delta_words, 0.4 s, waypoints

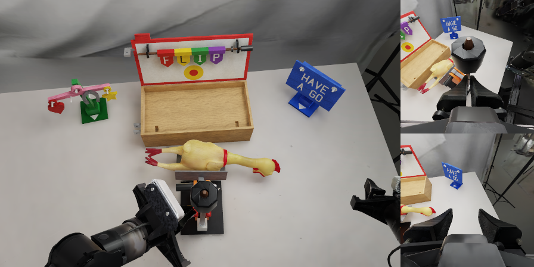R 375 618 171, 14 62 77, 98 0 -17, 52. L -25 604 117, 64 65 41, 54 0 -84, 6. Camera 899, 0 90 43, 100 0 0

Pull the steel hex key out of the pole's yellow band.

R right 1 near 1 tipaway 0 open 2 L left 8 up 1 near 6 tipaway 0 close 6
